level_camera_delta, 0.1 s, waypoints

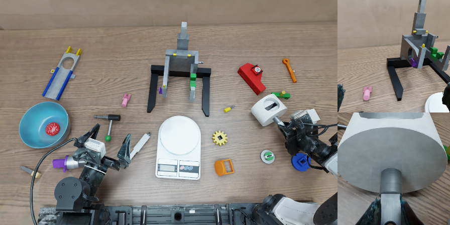R 380 724 219, -33 62 72, 86 -11 49, 16. L -165 595 163, 32 6 94, 95 -7 -32, 90. Camera 792, -1 94 35, 100 1 0

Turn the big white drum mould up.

R470514496507493520484 L500500500
